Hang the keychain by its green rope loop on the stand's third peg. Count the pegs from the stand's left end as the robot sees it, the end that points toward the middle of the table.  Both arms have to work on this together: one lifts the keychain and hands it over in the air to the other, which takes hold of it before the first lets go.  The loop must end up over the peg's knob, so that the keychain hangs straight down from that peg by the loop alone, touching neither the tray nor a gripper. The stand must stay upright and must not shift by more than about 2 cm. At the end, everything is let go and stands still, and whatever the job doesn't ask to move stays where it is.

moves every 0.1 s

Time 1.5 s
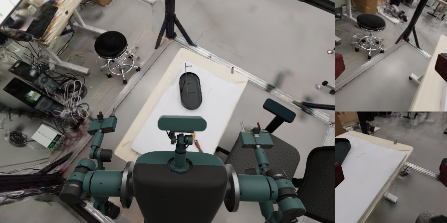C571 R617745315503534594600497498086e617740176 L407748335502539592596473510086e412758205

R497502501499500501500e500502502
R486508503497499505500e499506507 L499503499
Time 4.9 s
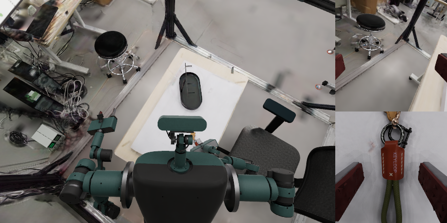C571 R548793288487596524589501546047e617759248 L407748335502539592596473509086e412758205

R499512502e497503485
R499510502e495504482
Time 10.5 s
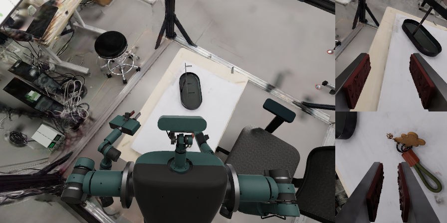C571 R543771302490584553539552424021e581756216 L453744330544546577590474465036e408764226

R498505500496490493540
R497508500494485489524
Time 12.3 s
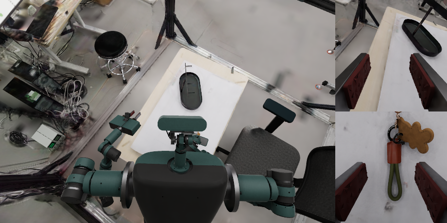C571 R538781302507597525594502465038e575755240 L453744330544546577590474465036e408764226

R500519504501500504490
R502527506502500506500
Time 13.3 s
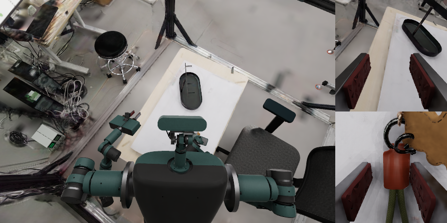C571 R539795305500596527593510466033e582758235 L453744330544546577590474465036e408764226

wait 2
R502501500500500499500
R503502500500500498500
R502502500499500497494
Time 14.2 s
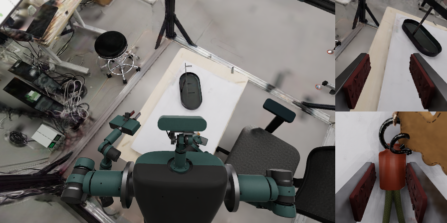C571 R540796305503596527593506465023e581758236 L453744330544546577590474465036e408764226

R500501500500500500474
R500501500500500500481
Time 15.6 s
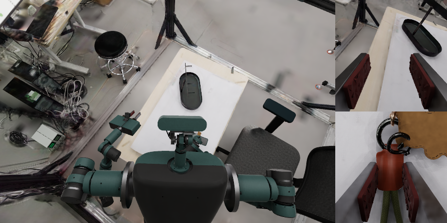C571 R540796305504596527593506465019e581758236 L453744330544546577590474465036e408764226

hold
hold
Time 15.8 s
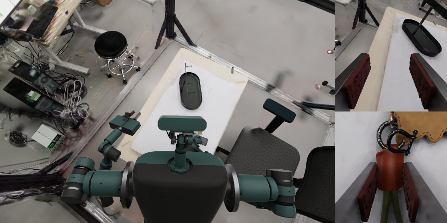C571 R540796305504596527593506465019e581758236 L453744330544546577590474465036e408764226

hold
hold
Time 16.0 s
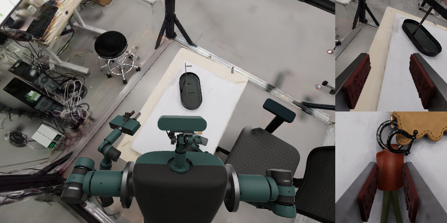C571 R540796305504596527593506465019e581758236 L453744330544546577590474465036e408764226

hold
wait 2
R500499500500500500515
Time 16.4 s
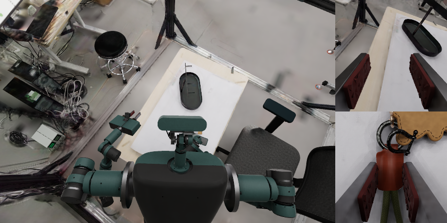C571 R540796305504596527593506465022e581758236 L453744330544546577590474465036e408764226

R500498500500500500515
R500499499494500500510
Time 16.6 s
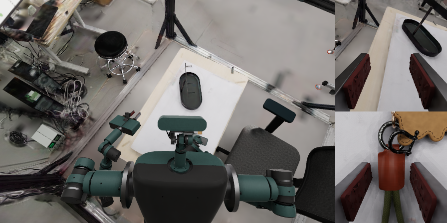C571 R540796305503597525593506465033e581758237 L453744330544546577590474465036e408764226

R500499498489500500500
R499498498489500501500
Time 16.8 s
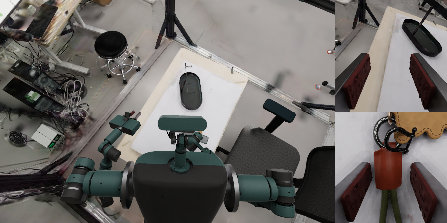C571 R540796305503599517593503464033e578757240 L453744330544546577590474465036e408764226

R499499498489500501500
R499500499494499500500
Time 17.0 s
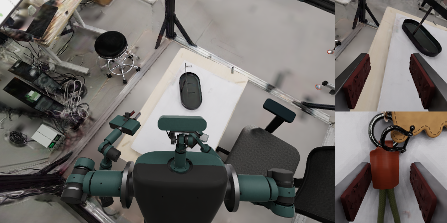C571 R541796304503599510593501464034e577756242 L453744330544546577590474465036e408764226

Re491497497
Re493498495
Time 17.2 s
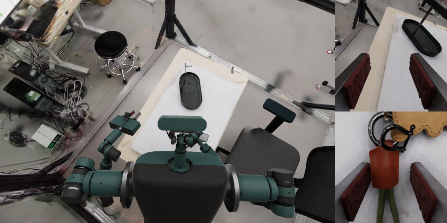C571 R541796304503600509594500465034e575755242 L453744330544546577590474465036e408764226

hold
hold
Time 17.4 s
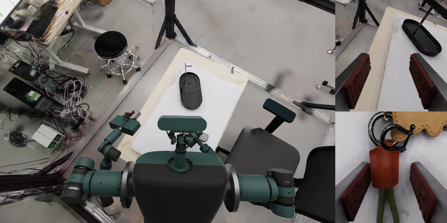C571 R541796304503600509594500465034e575755242 L453744330544546577590474465036e408764226

hold
R499500501
R498500502
R498500502
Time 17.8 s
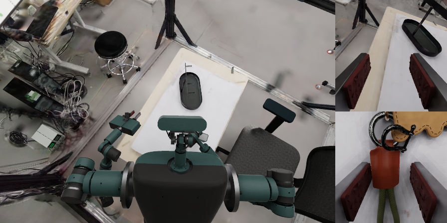C571 R540796304503600509594500465034e575755242 L453744330544546577590474465036e408764226

R498500502
R498500502
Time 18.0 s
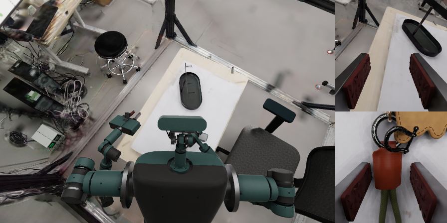C571 R540796305503600509594500465034e574755242 L453744330544546577590474465036e408764226

R498500501500501500493e492497496
R499501500500501500493e491497494
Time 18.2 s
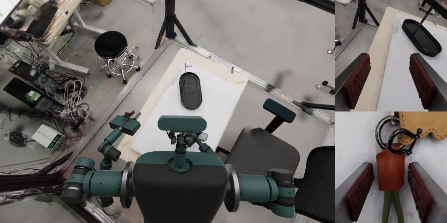C571 R540796305503600509593500464029e573754242 L453744330544546577590474465036e408764226

R500500500499500500470
R500500500500500500472
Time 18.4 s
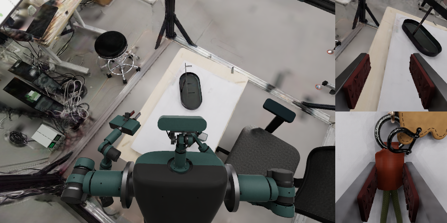C571 R540796305503600508593500464019e572754241 L453744330544546577590474465036e408764226

R500500500500500500481
R500500500500500500481
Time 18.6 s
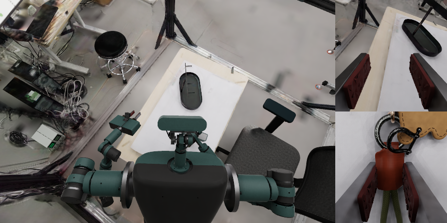C571 R540796305503600509593500464019e572754241 L453744330544546577590474465036e408764226

R500500500500500500481
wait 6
R500499500
R500497500
R500494500
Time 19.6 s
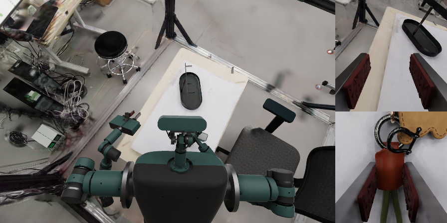C571 R540796305503600508593500464019e572754241 L453744330544546577590474465036e408764226

R500491500
R499490501
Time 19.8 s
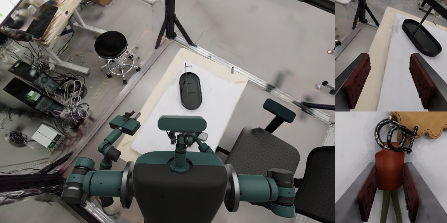C571 R540794305503600508593500464019e571754242 L453744330544546577590474465036e408764226

R499490501e491496498
R500493500e491496495
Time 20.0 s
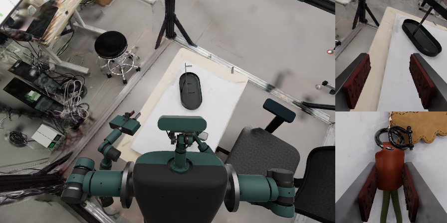C571 R540792305503600508594500465019e570753242 L453744330544546577590474465036e408764226

R500496500
hold
